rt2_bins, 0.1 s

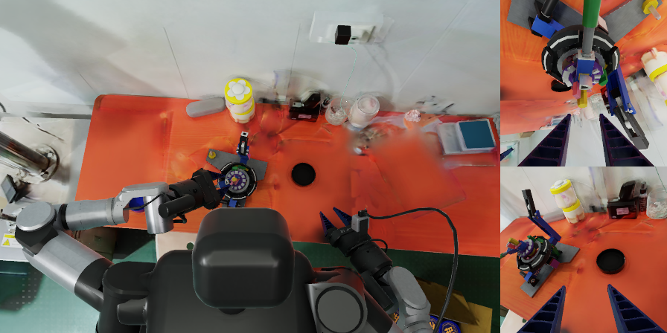R 226 -279 214, 82 42 -39, 32 -90 -29, 50. L 327 43 206, 41 -50 -76, 88 42 20, 35. Camera 41 -34 1244, 31 0 -95, -1 -100 0

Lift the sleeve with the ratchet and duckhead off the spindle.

0 128 128 128 128 128 128 131 128 128 128 127 129 129 166
